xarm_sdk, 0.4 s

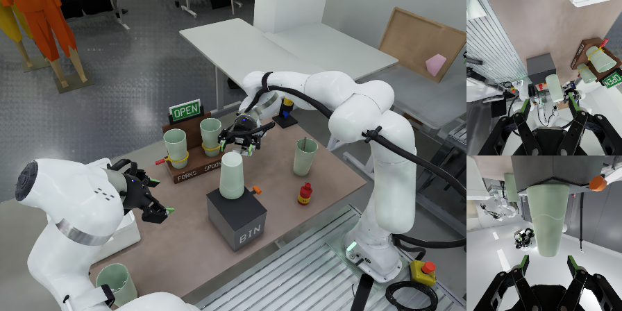R 390 -41 295, -69 71 12, -72 -70 1, 83. L 296 245 354, 14 -63 -77, 98 0 18, 83. Camera -182 337 982, 59 -38 -72, -54 -84 1
right.set_servo_cartesian([390.5, -40.8, 295.0, 3.9, 83.2, 138.3])
right.set_gripper_position(850)
left.set_servo_cartesian([296.3, 245.0, 353.7, 166.4, 37.9, 81.4])
left.set_gripper_position(850)

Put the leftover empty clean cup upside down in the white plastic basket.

right.set_servo_cartesian([395.1, -46.8, 281.9, 2.3, 83.4, 136.8])
left.set_servo_cartesian([311.7, 181.8, 369.2, 167.3, 30.8, 79.1])
